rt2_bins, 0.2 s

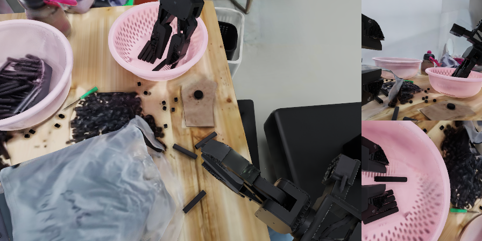R 598 -177 31, 35 34 -87, 69 -73 0, 20. L 545 128 135, 70 -71 -6, -9 0 -100, 32. Camera 607 273 549, -5 -45 -89, -99 10 1

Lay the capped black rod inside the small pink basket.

0 125 126 153 128 128 128 192 128 128 128 128 128 128 153
